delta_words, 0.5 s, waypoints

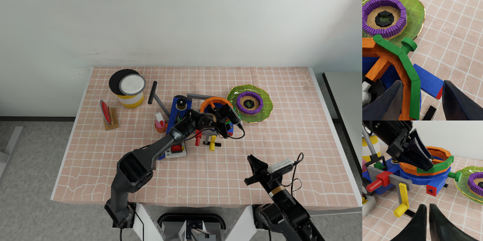R 251 731 221, -38 27 88, 92 0 39, 3. L 181 755 384, 63 72 28, 40 0 -92, 40. Camera 947, -2 88 47, 100 2 0

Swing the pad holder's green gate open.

R right 0 open 1 L left 1 down 20 cw 1 open 1
